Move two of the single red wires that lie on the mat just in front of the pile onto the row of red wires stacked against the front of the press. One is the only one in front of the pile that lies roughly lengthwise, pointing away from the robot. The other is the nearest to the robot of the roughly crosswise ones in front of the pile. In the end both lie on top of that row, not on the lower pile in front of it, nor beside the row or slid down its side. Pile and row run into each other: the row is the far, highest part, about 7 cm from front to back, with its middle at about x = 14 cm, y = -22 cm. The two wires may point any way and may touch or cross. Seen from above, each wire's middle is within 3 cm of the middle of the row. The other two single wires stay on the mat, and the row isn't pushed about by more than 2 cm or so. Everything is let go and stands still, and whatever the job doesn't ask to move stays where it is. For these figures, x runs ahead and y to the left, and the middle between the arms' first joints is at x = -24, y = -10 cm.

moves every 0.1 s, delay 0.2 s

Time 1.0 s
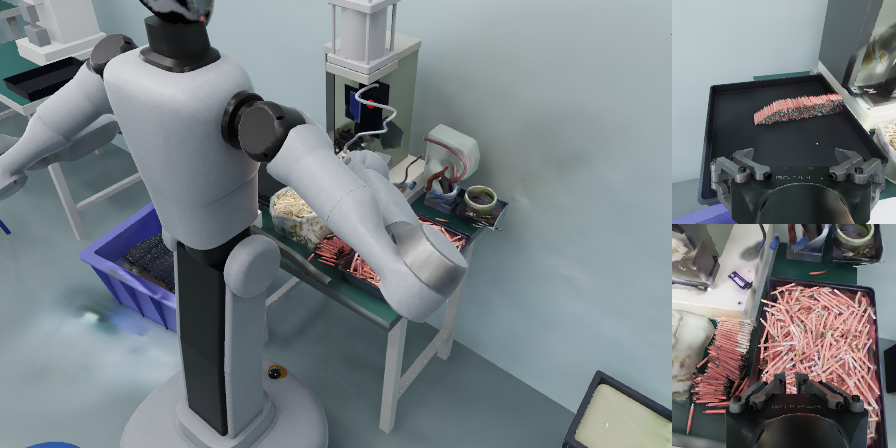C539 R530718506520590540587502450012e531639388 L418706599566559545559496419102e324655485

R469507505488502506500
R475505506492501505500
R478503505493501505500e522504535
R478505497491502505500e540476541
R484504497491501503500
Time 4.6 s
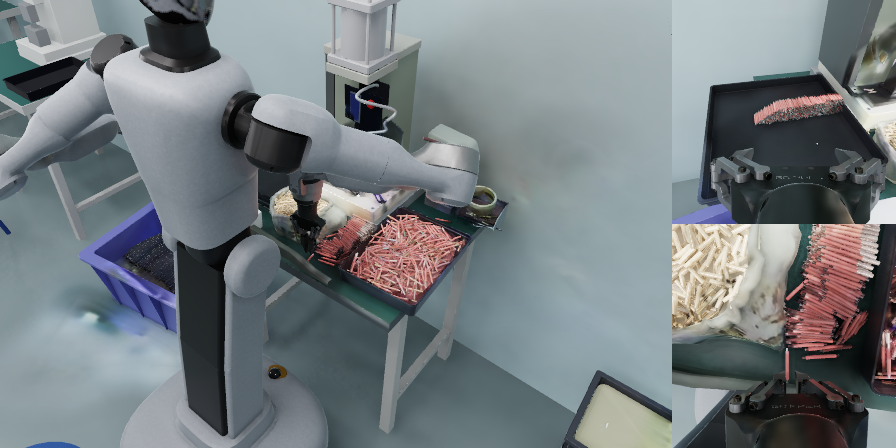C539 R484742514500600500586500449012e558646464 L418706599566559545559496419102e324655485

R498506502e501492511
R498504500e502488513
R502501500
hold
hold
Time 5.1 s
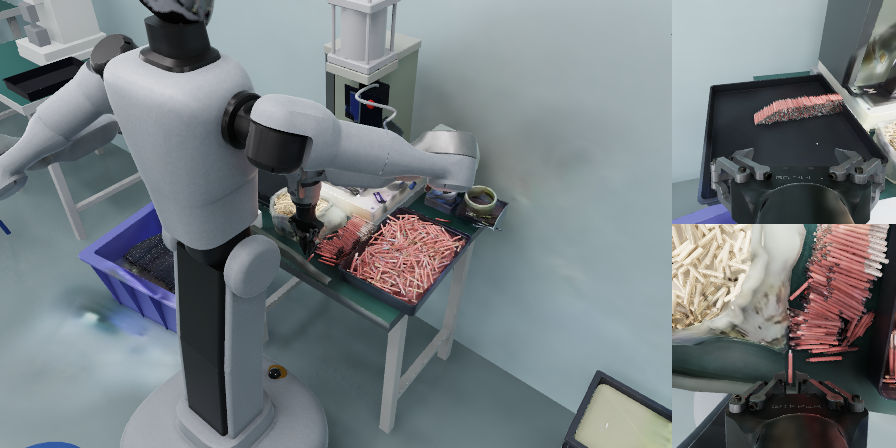C539 R484744515500600500586500450012e558643469 L418706599566559545559496419102e324655485

hold
R500505500
R499510500500502500500
R499511499
R499509499e500496507
R500506500e501492509
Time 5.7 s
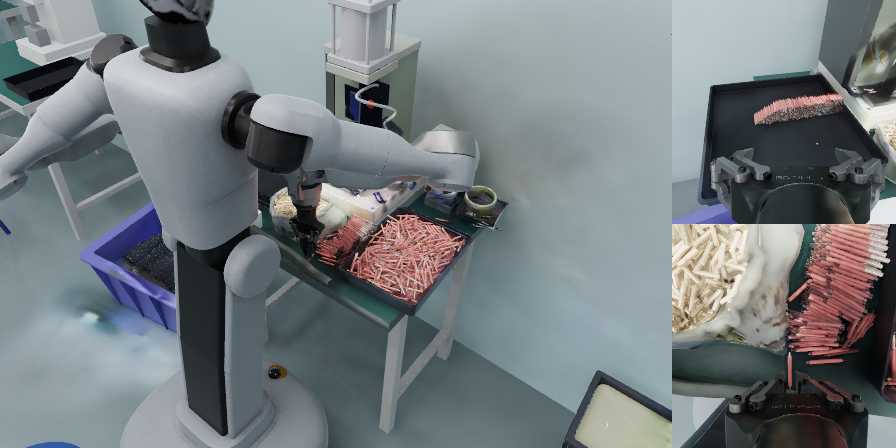C539 R484746515500600500586500448012e558643470 L418706599566559545559496419102e324655485

R502504500
R501502500500500500488
R500501500500500500488
R500500500500500500495
hold
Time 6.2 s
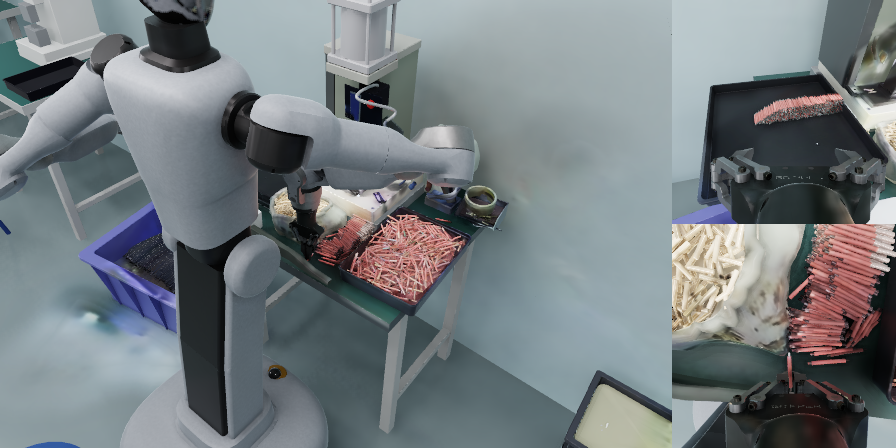C539 R484748515500600500585500448005e558642472 L418706599566559545559496419102e324655485

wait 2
R500494500
R500487500
R502477503500492500498
R503472505500484501498e506471508
R501481504501489501498e504478507
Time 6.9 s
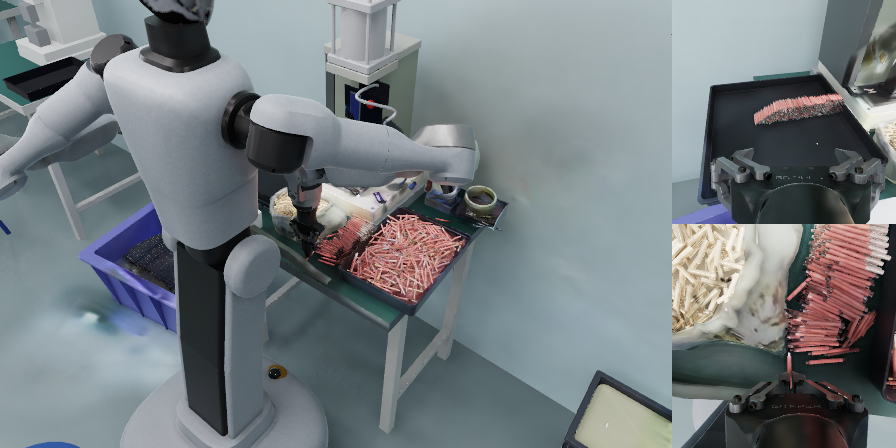C539 R484745515500600500587499450004e558640472 L418706599566559545559496419102e324655485

R501493502501496500498
hold
hold
hold
R505493504501492497498
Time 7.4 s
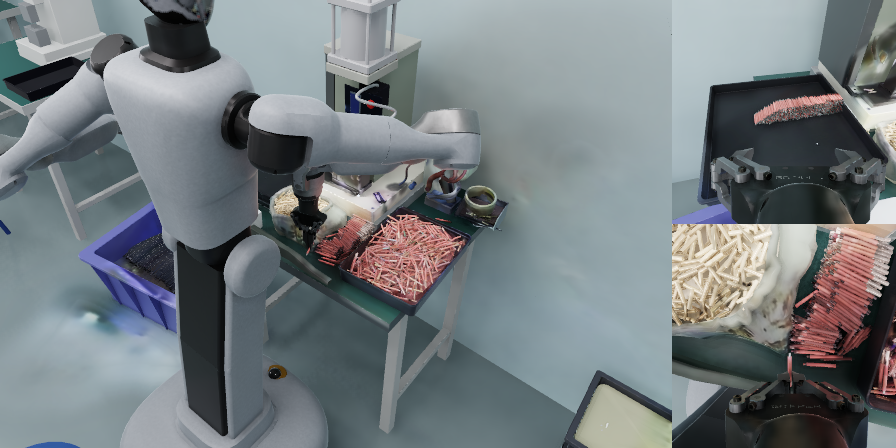C539 R485740516500600500592500460004e560633474 L418706599566559545559496419102e324655485

R511487508502484495498
R518485513502481494498
R522487514502481494498
R525489517503481493498e501471508
R526492517503482493498e500470508
R527494517502482493498
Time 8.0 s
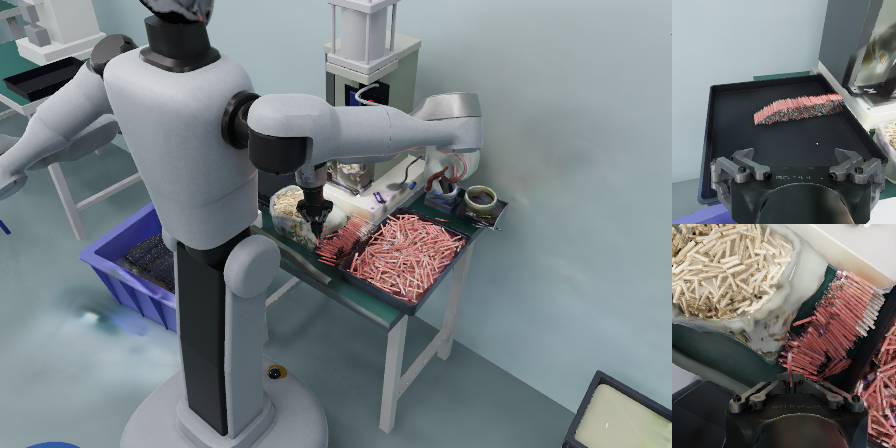C539 R492734521507600504599493488004e560625477 L418706599566559545559496419102e324655485

R527496517502482494498
R527497518502482494498
R528499517502483493498e497471507
R527501517502483493498e495468511
R528501517502482493498
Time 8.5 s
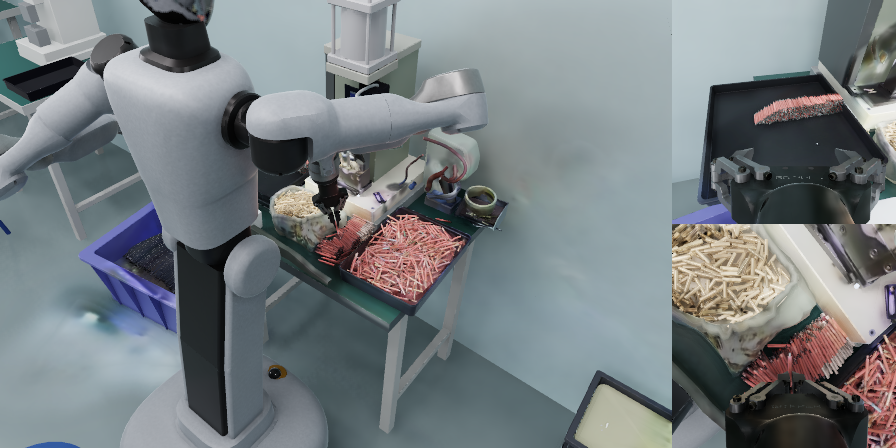C539 R504732530515598512596482522004e560614479 L418706599566559545559496419102e324655485

R518501510501490496498
R515503508501492497498e493479511
R514504510501489496498e490475516
R518503511501490495498
R512503507501494497498
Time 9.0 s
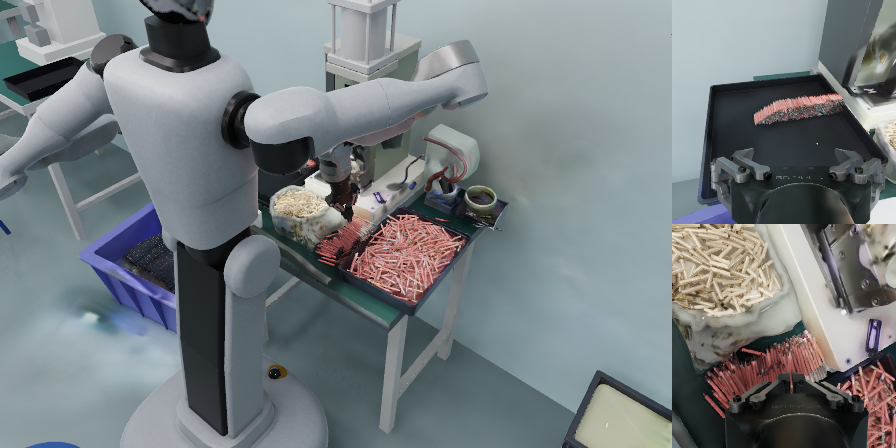C539 R513733536519596520586474544004e558604483 L418706599566559545559496419102e324655485

R509504505501493497498e489482516
R507504505501491497498e485477522
R509502506501491496498
R507503505500493497498
R504503504500495498498e486485518
